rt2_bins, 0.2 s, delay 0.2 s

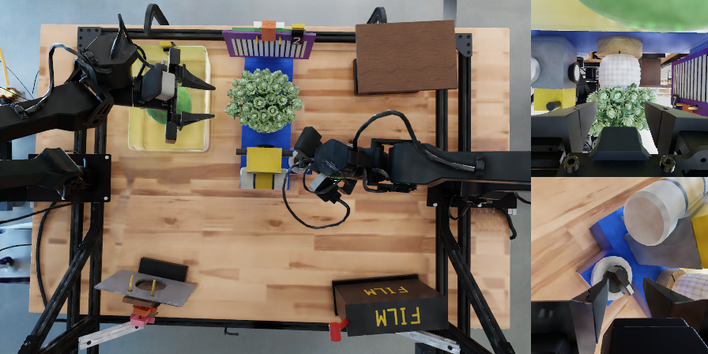R 46 -85 83, 11 57 -82, 50 68 54, 36. L 159 125 142, -2 -93 -38, 100 -1 -2, 51. Camera -14 -5 737, 3 2 -100, 2 -100 -2

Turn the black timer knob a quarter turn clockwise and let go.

0 129 130 125 129 131 123 156 128 128 128 128 128 128 94
